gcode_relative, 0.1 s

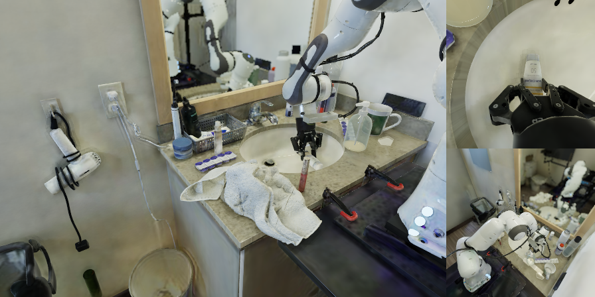R 476 -160 -86, -40 11 -91, 22 98 2, 49. Camera -99 622 503, 72 -46 -51, -54 -84 -1

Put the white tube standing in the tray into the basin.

G91 G1 X-0.1 Y0.0 Z-0.9 A0.0 B0.0 C0.0 S72.2
